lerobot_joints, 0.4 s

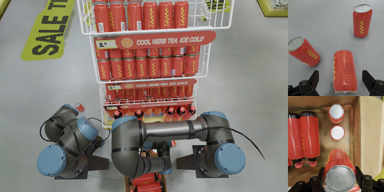R joints 4 -176 -125 30 91 -1, 106 -37 274, 0 0 -100, 100 9 0, 64. L joints -37 -223 -74 73 91 17, 339 591 98, 44 58 -69, 64 -74 -22, 88. Camera -28 -9 1564, 42 -1 -91, -1 -100 0
{"right_j1.pos": 4.3, "right_j2.pos": -175.9, "right_j3.pos": -125.3, "right_j4.pos": 29.8, "right_j5.pos": 90.8, "right_j6.pos": -1.3, "right_grip.pos": 73, "left_j1.pos": -37.2, "left_j2.pos": -223.4, "left_j3.pos": -74.3, "left_j4.pos": 73.1, "left_j5.pos": 91.2, "left_j6.pos": 17.0, "left_grip.pos": 100}

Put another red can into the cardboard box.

{"right_j1.pos": 4.2, "right_j2.pos": -185.8, "right_j3.pos": -114.9, "right_j4.pos": 29.3, "right_j5.pos": 90.8, "right_j6.pos": -1.3, "right_grip.pos": 52, "left_j1.pos": -37.2, "left_j2.pos": -230.5, "left_j3.pos": -61.2, "left_j4.pos": 66.9, "left_j5.pos": 91.2, "left_j6.pos": 17.0, "left_grip.pos": 100}
